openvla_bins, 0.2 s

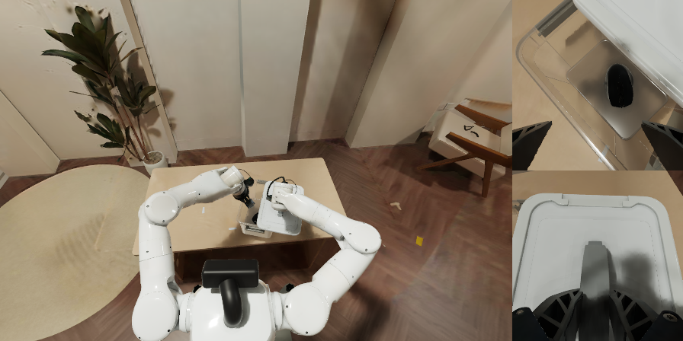R 129 153 1151, 12 21 97, 98 15 -15, 24. L -55 144 1182, 22 43 87, 58 66 -48, 85. Camera 1206, 2 -65 -76

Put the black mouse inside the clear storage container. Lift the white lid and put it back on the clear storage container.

94 117 141 128 128 128 23 88 130 126 129 120 119 255
